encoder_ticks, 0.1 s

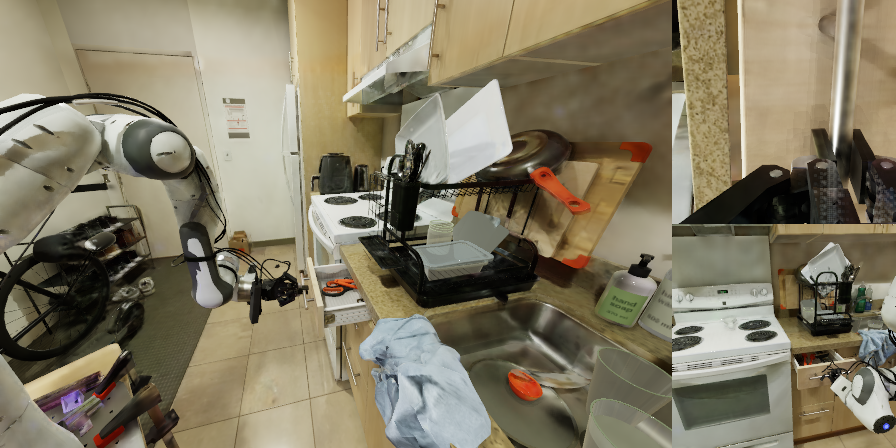R joints 14 47 8 -122 -121 102 78, 617 34 -87, 78 -60 -19, -16 10 -98, 13. Camera 186 -490 411, 71 61 -35, 65 -76 -1
2210,2582,2142,660,672,3208,2934,13

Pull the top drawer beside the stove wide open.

2250,2551,2190,585,735,3164,2963,0
